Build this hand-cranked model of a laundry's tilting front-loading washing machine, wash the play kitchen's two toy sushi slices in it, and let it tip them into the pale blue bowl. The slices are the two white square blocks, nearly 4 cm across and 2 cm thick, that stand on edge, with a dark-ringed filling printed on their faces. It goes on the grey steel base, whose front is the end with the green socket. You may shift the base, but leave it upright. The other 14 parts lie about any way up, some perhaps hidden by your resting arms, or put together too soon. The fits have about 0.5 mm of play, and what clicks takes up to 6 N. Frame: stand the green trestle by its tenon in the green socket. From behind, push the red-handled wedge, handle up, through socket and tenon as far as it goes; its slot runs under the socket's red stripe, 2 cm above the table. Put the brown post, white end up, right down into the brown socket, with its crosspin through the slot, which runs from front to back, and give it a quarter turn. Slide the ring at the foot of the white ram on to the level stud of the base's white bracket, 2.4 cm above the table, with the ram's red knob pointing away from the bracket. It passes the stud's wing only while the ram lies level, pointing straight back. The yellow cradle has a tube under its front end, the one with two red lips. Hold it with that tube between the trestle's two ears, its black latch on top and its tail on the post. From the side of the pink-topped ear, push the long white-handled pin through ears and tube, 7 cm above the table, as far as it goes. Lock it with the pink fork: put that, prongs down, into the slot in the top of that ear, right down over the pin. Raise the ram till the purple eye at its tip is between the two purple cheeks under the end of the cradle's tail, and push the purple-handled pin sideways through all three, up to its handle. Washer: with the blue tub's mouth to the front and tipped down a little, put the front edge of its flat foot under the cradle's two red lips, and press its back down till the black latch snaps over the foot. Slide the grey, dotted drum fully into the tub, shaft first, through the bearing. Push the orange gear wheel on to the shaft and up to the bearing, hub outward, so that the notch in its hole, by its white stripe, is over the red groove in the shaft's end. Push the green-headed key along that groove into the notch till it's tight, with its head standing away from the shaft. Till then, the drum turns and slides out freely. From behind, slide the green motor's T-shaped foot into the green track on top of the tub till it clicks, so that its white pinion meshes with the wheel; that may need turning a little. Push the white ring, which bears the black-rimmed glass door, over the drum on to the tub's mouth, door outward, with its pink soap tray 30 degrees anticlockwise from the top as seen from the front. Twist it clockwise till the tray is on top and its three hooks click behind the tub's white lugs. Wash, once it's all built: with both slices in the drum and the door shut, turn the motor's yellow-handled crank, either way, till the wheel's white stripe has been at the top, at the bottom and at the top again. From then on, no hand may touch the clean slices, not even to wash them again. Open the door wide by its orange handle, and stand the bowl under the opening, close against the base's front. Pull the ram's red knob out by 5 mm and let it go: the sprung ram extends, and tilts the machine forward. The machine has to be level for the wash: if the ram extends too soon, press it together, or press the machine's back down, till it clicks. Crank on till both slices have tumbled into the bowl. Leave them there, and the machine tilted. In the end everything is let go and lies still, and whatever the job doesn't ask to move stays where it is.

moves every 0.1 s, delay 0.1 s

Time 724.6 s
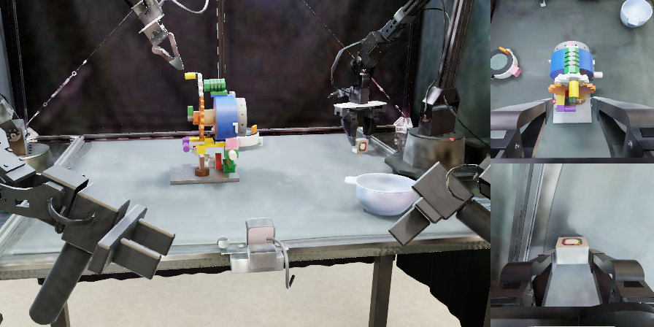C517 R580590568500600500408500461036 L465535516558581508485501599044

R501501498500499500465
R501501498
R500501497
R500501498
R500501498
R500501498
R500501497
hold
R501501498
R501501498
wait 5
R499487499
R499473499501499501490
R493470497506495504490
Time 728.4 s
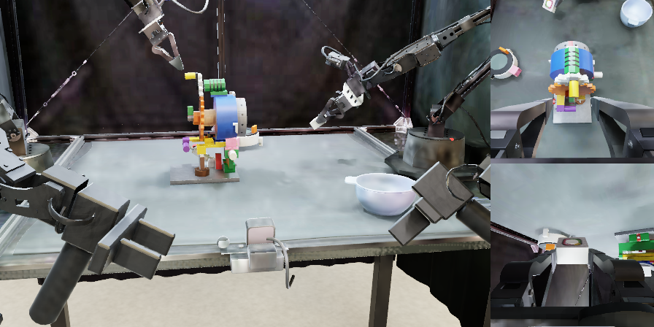C517 R547567545426560532464505407036 L465535516558581508485501599044

R468490477502483513490
R467490476501482513490
R466488476500482514490
R466487477498483514490
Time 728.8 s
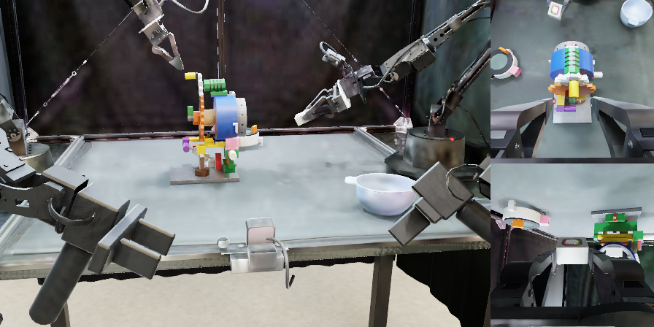C517 R536563538413546518482504402036 L465535516558581508485501599044

R465484478497484515490
R466483480497486514490
R468484481497487514490
R470486483497488512490
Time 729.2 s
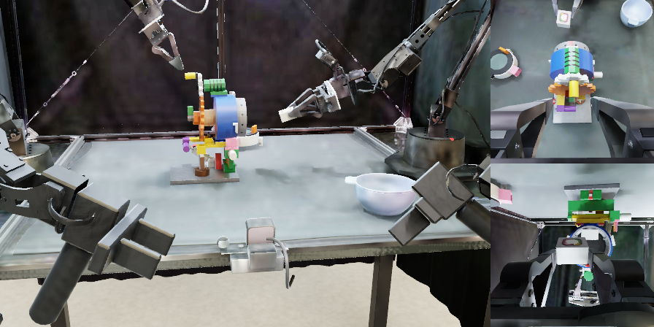C517 R526560530405532500500500400036 L465535516558581508485501599044

R472488484497489510490
R481491491498493507490
R482493493499495505490
R481496495500497504490
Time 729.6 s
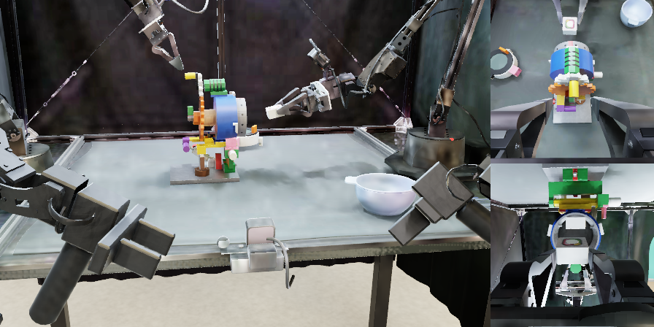C517 R519558525403522488511497401036 L465535516558581508485501599044

R483496495500498504490
R485496497499499503490
R486496499
R486497499
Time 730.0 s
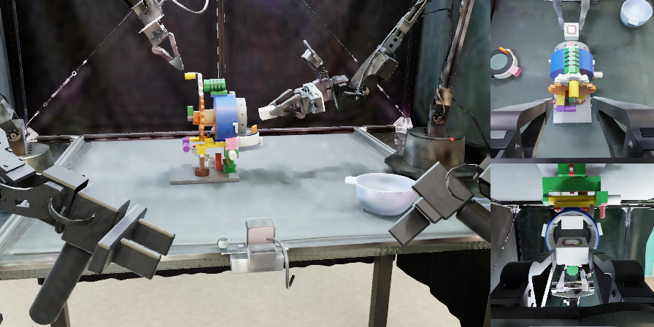C517 R514558524403520486514497401036 L465535516558581508485501599044

R489496499
R490496499
R489497499
R490497499
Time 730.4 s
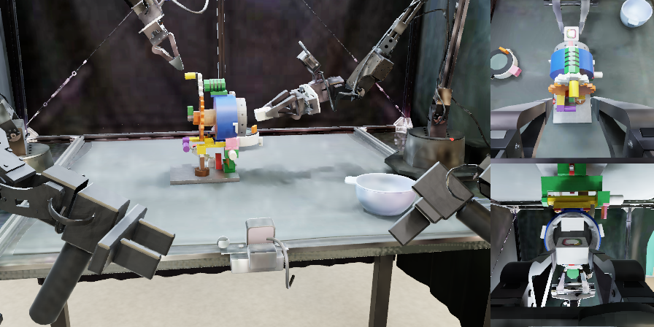C517 R512559524403520486514497401036 L465535516558581508485501599044

R491496499
R491495499
R493495499
R494495499
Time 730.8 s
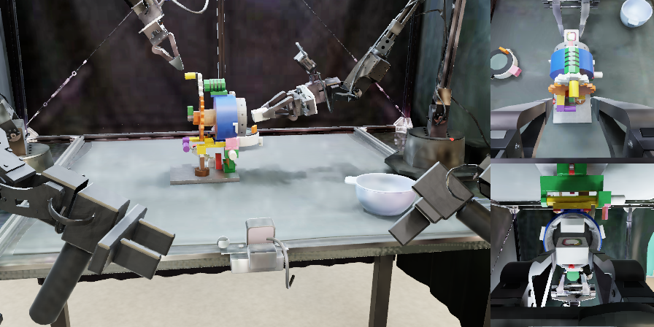C517 R510559523403520486514497401036 L465535516558581508485501599044

R496495500
R496495500
R496495500
R496495500
R496495499
R496495500
R496496500
R496496500
R496497500
R497497500
R497497500
R497497500
R497496500
R497497500
R497497500
R497497500
R497497500
R497497500
R497497500
R498497500
R498497499
R498497499
R498497500
R498497500
R498497500
R498497500
R498497500
R498497500
R491499499500500503490
R485500499499500506490
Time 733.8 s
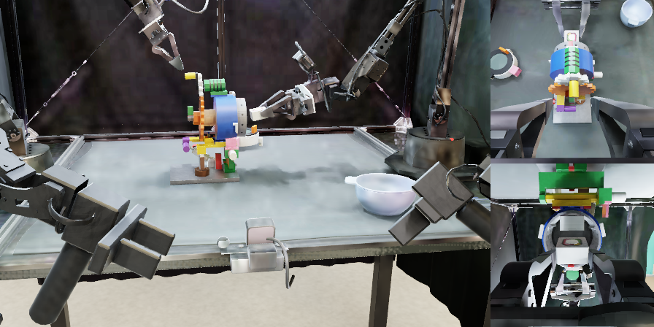C517 R509558523403519486514497401036 L465535516558581508485501599044

R482502498499500507490
R481501498499500507490
R483501498499500504490
R485501498
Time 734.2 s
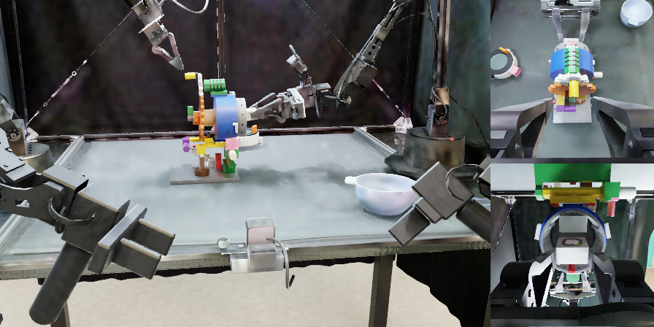C517 R503559522402512486514498401036 L465535516558581508485501599044

R490500499
R492500499
R492500499
R494500499
